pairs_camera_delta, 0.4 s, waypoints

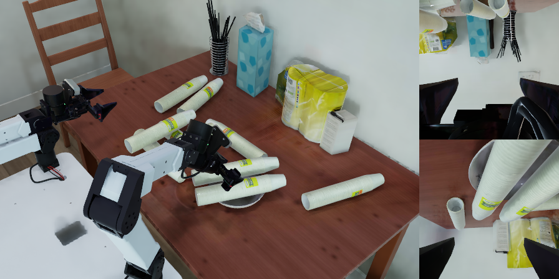R 62 85 1179, 65 26 72, -50 -56 66, 80. L -345 -141 1446, 78 -35 51, -62 -54 57, 88. Camera 988, 0 -77 -64

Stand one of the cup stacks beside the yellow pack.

R: position x=+30 y=-51 z=+89 rotation rx=-17.5 ry=-3.5 rz=+24.3 grip=-1
